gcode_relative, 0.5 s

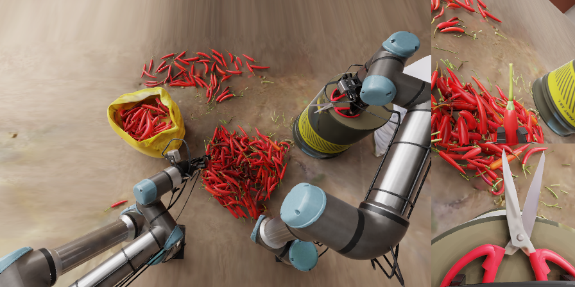R 573 -463 367, 0 0 -100, 96 27 0, 88. L 369 83 287, 54 -60 -59, -17 -76 62, 12. Camera 144 -4 1131, 32 6 -94, 2 -100 -6

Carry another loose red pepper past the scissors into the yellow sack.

T2 G91 G1 X65.1 Y-128.4 Z16.0 A9.2 B-24.8 C-30.1 S0.2
